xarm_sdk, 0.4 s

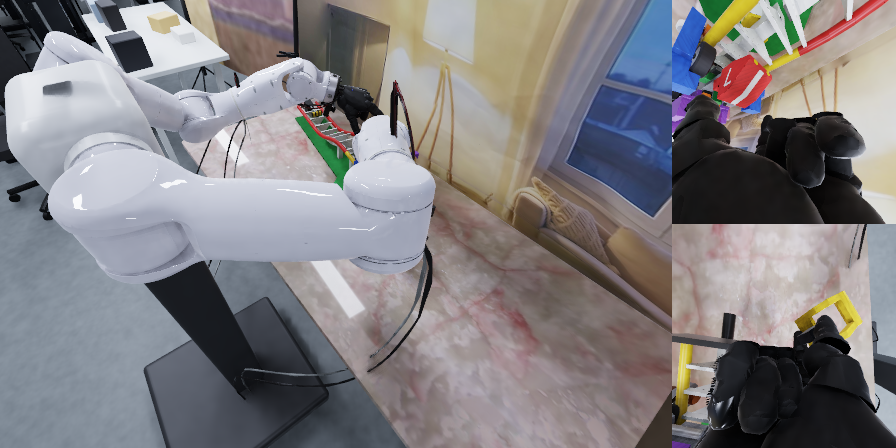R 416 -208 163, -55 -56 -62, -57 -28 77, 18, tips -11 -137 177, -11 -167 180, -18 -134 104, -4 -136 98, 14 -135 95. L 623 84 237, -12 -68 -72, 98 -19 2, 58, tips -11 115 200, -4 190 189, 1 131 108, 14 131 99, 30 132 94. Camera 39 -550 773, 39 54 -75, 81 -59 0
right.set_servo_cartesian([416.1, -208.2, 163.4, 128.8, -9.6, -52.1])
right.set_gripper_position(155)
right.move_thumb(-11.2, -136.5, 177.0)
right.move_index(-10.7, -166.8, 180.0)
right.move_middle(-17.8, -134.1, 104.3)
right.move_ring(-4.1, -136.1, 98.0)
right.move_little(13.5, -134.6, 95.1)
left.set_servo_cartesian([622.8, 84.1, 237.0, 178.3, 43.8, 77.8])
left.set_gripper_position(527)
left.move_thumb(-11.1, 114.7, 200.5)
left.move_index(-4.5, 190.4, 189.5)
left.move_middle(0.9, 130.6, 108.2)
left.move_ring(14.0, 130.7, 98.6)
left.move_little(30.2, 131.7, 94.0)

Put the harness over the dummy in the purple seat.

right.set_servo_cartesian([404.6, -182.7, 160.8, 128.8, -9.6, -34.6])
right.set_gripper_position(0)
right.move_thumb(-11.3, -136.6, 176.9)
right.move_index(-10.8, -167.0, 180.1)
right.move_little(13.6, -134.6, 95.3)
left.set_servo_cartesian([622.9, 84.4, 237.3, 178.2, 43.8, 77.8])
left.set_gripper_position(543)
left.move_thumb(-10.7, 114.8, 200.5)
left.move_index(-4.1, 190.1, 189.4)
